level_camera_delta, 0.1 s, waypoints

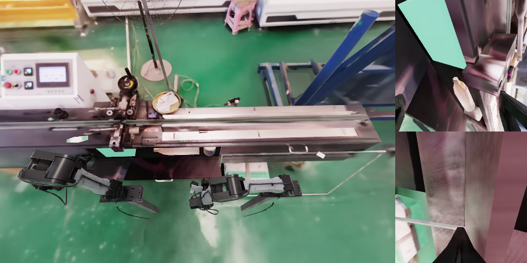R 51 1118 300, -1 41 91, -3 -91 41, 0. L -572 908 319, 24 61 75, 26 -79 56, 97. Camera 957, 0 87 49, 100 0 0

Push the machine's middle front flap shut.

R490450525515501503500 L500499500499499499501
